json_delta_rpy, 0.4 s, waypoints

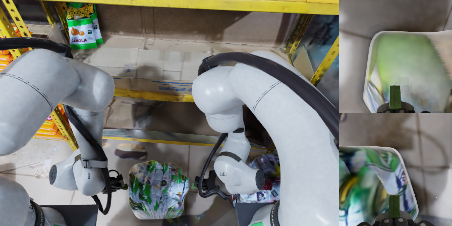R 264 -148 131, 22 58 -79, -20 -76 -61, 1. L 265 163 130, 14 -61 -78, 27 -73 62, 0. Camera -113 -15 1230, 58 -2 -82, -2 -100 1

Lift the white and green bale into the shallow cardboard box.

{"right": {"position": {"x": 0.0, "y": 14.9, "z": -12.7}, "rotation": {"roll": 1.8, "pitch": -2.9, "yaw": -0.7}, "grip": 0.00}, "left": {"position": {"x": -1.1, "y": -14.4, "z": -14.2}, "rotation": {"roll": -3.3, "pitch": -3.6, "yaw": 0.2}}}
